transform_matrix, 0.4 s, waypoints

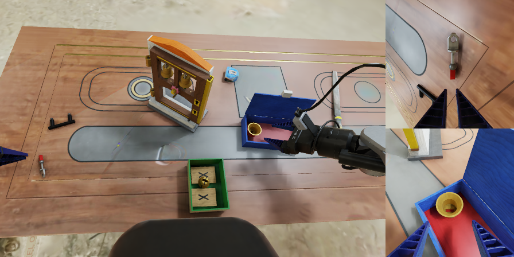R 432 -353 81, 49 64 -59, 79 -61 0, 63. L 367 455 46, 26 -60 -76, -35 68 -65, 15. Camera 141 -7 723, 43 -10 -90, -5 -99 9
right matrix: 0.362 0.792 0.491 0.432 0.466 -0.610 0.640 -0.353 0.807 -0.003 -0.591 0.081; gripper: 0.063
left matrix: -0.902 -0.348 0.257 0.367 -0.431 0.678 -0.595 0.455 0.033 -0.648 -0.761 0.046; gripper: 0.015

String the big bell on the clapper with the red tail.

right matrix: 0.349 0.800 0.488 0.458 0.476 -0.600 0.643 -0.317 0.807 0.008 -0.590 0.051; gripper: 0.064
left matrix: -0.898 -0.360 0.252 0.374 -0.438 0.677 -0.591 0.432 0.042 -0.641 -0.766 0.016
